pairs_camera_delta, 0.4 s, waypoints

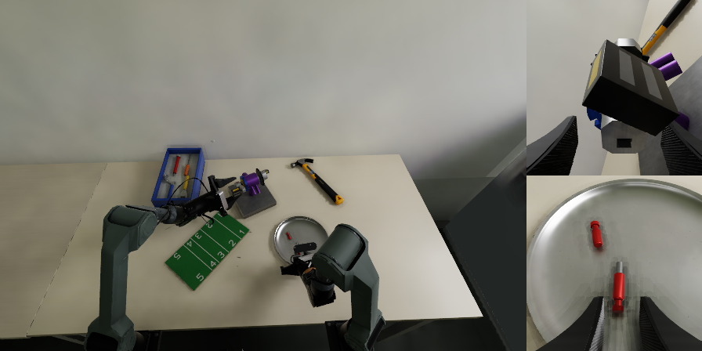R 130 275 906, -11 -16 98, 99 -13 9, 26. L -105 44 977, 76 -40 51, 26 91 32, 60. Camera 895, 0 -64 -77

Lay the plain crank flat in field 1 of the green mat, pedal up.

R: position x=-2 y=+0 z=+0 rotation rx=-0.1 ry=-0.1 rz=-0.2 | L: position x=+7 y=-3 z=+10 rotation rx=-1.1 ry=-0.8 rz=+0.0 grip=+1
